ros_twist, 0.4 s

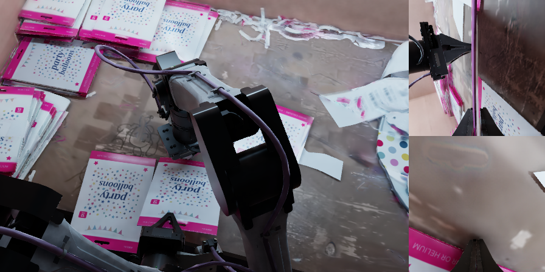R 301 3 13, -4 -1 -100, 62 -78 -2, 0. L 132 -10 87, 87 13 -47, -47 -5 -88, 5. Camera -78 -127 833, 46 12 -88, 25 -97 0

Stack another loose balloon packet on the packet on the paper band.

right_twist: {linear: {x: 0.051, y: 0.008, z: 0.058}, angular: {x: 0.00, y: 0.00, z: 0.00}}
right_gripper: {position: 0.000}
left_twist: {linear: {x: -0.040, y: 0.009, z: 0.044}, angular: {x: 0.00, y: 0.00, z: -0.02}}
left_gripper: {position: 0.000}
